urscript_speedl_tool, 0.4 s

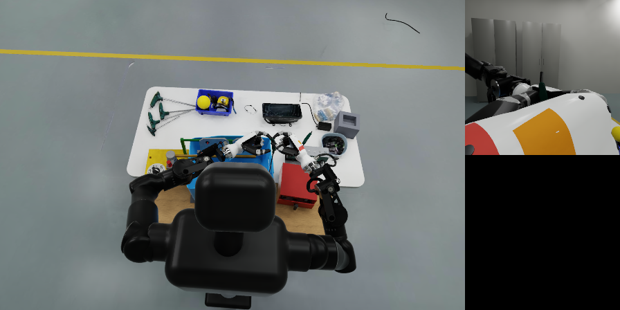R 158 881 570, -95 -25 19, 20 -3 98, 9, tips -40 133 182, -45 168 202, -47 126 145, -65 132 133, -87 137 128. L 157 913 571, 92 -29 -27, 29 3 96, 41, tips 36 100 196, 38 176 208, 41 119 149, 61 124 139, 84 127 136. Camera 1284, 1 87 50, 100 -2 0

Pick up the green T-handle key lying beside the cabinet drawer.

speedl(in_tool([0.000, 0.000, 0.000, 0.00, 0.00, 0.00]), a=5) # right
rq_move(255) # right
set_thumb([0.000, 0.000, 0.000]) # right
set_index([0.000, 0.000, 0.000]) # right
set_middle([0.000, 0.000, 0.000]) # right
set_ring([0.000, 0.000, 0.000]) # right
set_little([0.000, 0.000, 0.000]) # right
speedl(in_tool([0.001, -0.002, 0.027, 0.03, 0.03, -0.08]), a=5) # left
rq_move(150) # left
set_thumb([0.000, 0.000, 0.000]) # left
set_index([0.000, 0.000, 0.000]) # left
set_middle([0.000, 0.000, 0.000]) # left
set_ring([0.000, 0.000, 0.000]) # left
set_little([0.000, 0.000, 0.000]) # left
